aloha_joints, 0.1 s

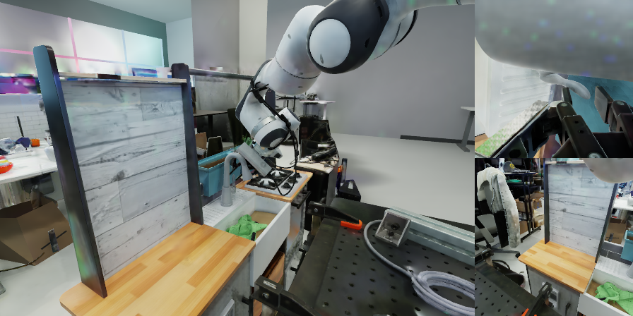R joints -16 80 -21 -60 97 149 -20, 742 -381 223, 67 4 -74, 72 21 66, 28. Camera 243 366 549, 53 -81 -27, -84 -55 0
[-0.283, 1.393, -0.368, -1.042, 1.699, 2.605, -0.357, 0.33]

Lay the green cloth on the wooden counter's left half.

[-0.283, 1.385, -0.363, -1.056, 1.702, 2.605, -0.367, 0.33]
